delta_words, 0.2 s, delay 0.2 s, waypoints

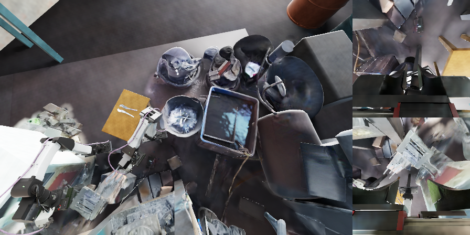R -599 889 -204, 11 88 -46, -97 0 -23, 87. L -246 1110 21, 5 97 -25, -87 16 46, 29. Camera 1477, 1 96 27, 100 -1 0

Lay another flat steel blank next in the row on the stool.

R right 0 tipaway 0 open 1 L right 51 down 7 near 8 tipaway 1 ccw 5 tipright 4 close 1
